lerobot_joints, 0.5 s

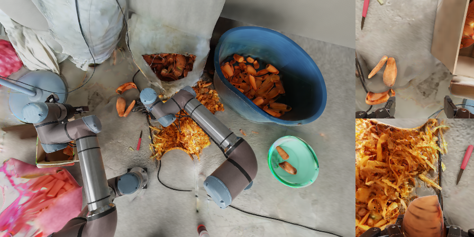R joints 129 -68 82 -103 -89 30, 410 176 209, -1 0 -100, -16 99 0, 57. L joints 106 -105 106 -107 -92 8, 399 572 353, 29 3 -96, -15 99 -1, 75. Camera 143 62 1234, 22 -2 -98, -3 -100 2
{"right_j1.pos": 128.9, "right_j2.pos": -68.3, "right_j3.pos": 81.7, "right_j4.pos": -102.6, "right_j5.pos": -89.2, "right_j6.pos": 30.5, "right_grip.pos": 65, "left_j1.pos": 106.3, "left_j2.pos": -105.2, "left_j3.pos": 105.7, "left_j4.pos": -106.6, "left_j5.pos": -92.5, "left_j6.pos": 7.5, "left_grip.pos": 85}

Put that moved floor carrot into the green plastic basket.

{"right_j1.pos": 122.9, "right_j2.pos": -78.2, "right_j3.pos": 91.0, "right_j4.pos": -102.3, "right_j5.pos": -89.3, "right_j6.pos": 24.5, "right_grip.pos": 18, "left_j1.pos": 106.3, "left_j2.pos": -105.2, "left_j3.pos": 105.7, "left_j4.pos": -106.6, "left_j5.pos": -92.5, "left_j6.pos": 7.5, "left_grip.pos": 85}
